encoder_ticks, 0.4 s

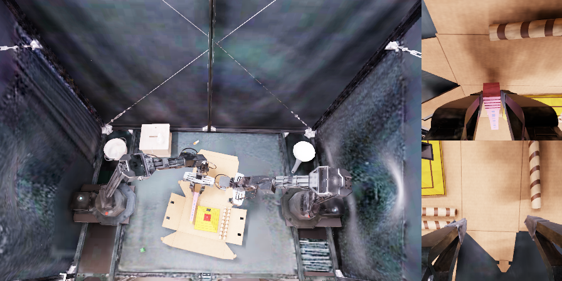R joints -12 -1 42 11 24 -11, 54 -108 51, 1 42 -91, 99 -15 -6, 68. L joints 22 32 0 -26 77 -48, 54 62 33, -50 11 -86, -19 -98 -1, 21. Camera -224 7 1250, 43 -1 -90, 1 -100 2
1911,2033,2526,2173,2319,1924,68,2295,2412,2049,1749,2921,1501,21

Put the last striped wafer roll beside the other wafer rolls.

1884,2100,2504,2171,2271,1851,69,2243,2395,2100,1728,2862,1484,0
